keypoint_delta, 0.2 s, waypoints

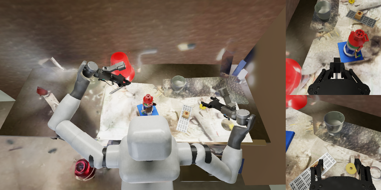R 431 909 505, -36 57 74, 89 -1 45, 72. L -110 819 593, 71 68 16, 17 6 -98, 15. Camera 1135, -1 86 52, 100 1 0

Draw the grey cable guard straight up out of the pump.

L501518505488509509493511480
